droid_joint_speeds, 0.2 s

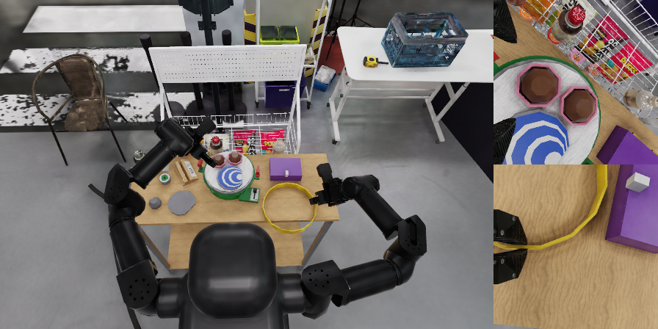R joints -72 -76 79 -101 -111 62 -25, 451 -356 132, 31 13 -94, 23 -97 -5, 4. L joints -88 27 -76 -73 55 75 -31, 613 107 249, 26 -34 -90, -79 -62 0, 88. Camera -147 -31 1361, 54 -1 -84, -2 -100 1

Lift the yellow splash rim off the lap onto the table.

[0.01, 0.00, 0.00, -0.01, 0.01, -0.02, 0.00, 1.00, -0.02, -0.08, -0.03, 0.05, -0.01, 0.00, 0.00, 0.06]
